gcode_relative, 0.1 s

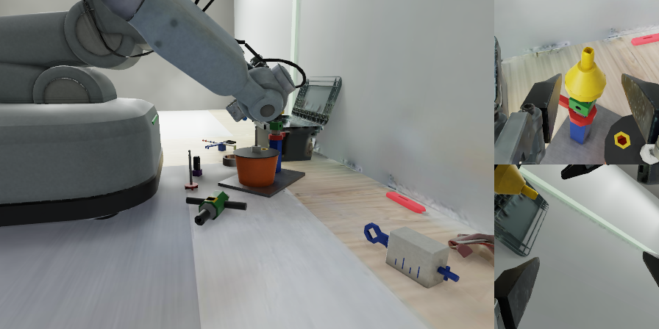R 358 -80 341, 34 93 14, -60 10 80, 83. L 374 95 304, 82 -27 -50, -30 -95 3, 46. Camera 107 -903 331, 21 94 -27, 98 -22 0

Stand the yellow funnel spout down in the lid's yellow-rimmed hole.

T1 G91 G1 X0.0 Y0.0 Z0.0 A0.0 B0.0 C0.0 S84.4
T2 G91 G1 X11.6 Y-5.7 Z-6.4 A0.3 B-0.6 C1.6 S46.0
